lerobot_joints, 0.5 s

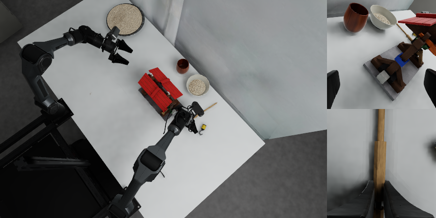R joints 15 138 -109 -9 53 25, 511 -188 14, 24 -5 -97, -11 -99 2, 11. L joints 19 113 -73 -74 64 89, 457 249 170, 46 -78 -43, -63 -63 46, 96. Camera 259 -277 1132, 16 20 -97, 77 -64 0
{"right_j1.pos": 15.0, "right_j2.pos": 138.3, "right_j3.pos": -108.8, "right_j4.pos": -9.1, "right_j5.pos": 52.9, "right_j6.pos": 24.8, "right_grip.pos": 11, "left_j1.pos": 18.5, "left_j2.pos": 113.0, "left_j3.pos": -73.4, "left_j4.pos": -74.4, "left_j5.pos": 63.9, "left_j6.pos": 89.5, "left_grip.pos": 96}

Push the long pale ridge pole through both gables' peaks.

{"right_j1.pos": 14.0, "right_j2.pos": 126.6, "right_j3.pos": -99.4, "right_j4.pos": -16.3, "right_j5.pos": 45.8, "right_j6.pos": 16.7, "right_grip.pos": 0, "left_j1.pos": 18.5, "left_j2.pos": 113.0, "left_j3.pos": -73.4, "left_j4.pos": -74.4, "left_j5.pos": 63.9, "left_j6.pos": 89.5, "left_grip.pos": 97}
